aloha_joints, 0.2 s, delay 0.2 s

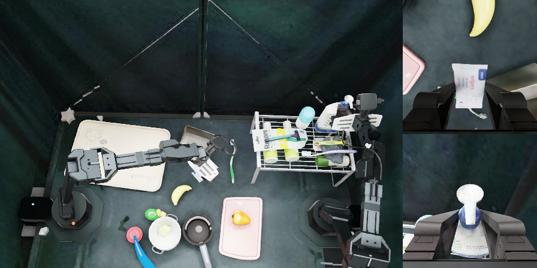R joints -102 -47 39 26 37 -29, 301 -464 316, 90 11 -41, 12 -99 0, 28. L joints 17 22 -8 0 64 -26, 145 -11 84, 6 -19 -98, 73 67 -8, 41. Camera -297 3 1304, 44 0 -90, 3 -100 1
[0.299, 0.392, -0.131, 0.008, 1.117, -0.460, 0.74, -1.787, -0.829, 0.684, 0.453, 0.640, -0.499, 0.51]

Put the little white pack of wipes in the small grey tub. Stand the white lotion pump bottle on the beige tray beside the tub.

[0.484, 0.466, -0.315, 0.091, 1.206, -0.668, 0.62, -1.788, -0.829, 0.684, 0.454, 0.640, -0.499, 0.39]
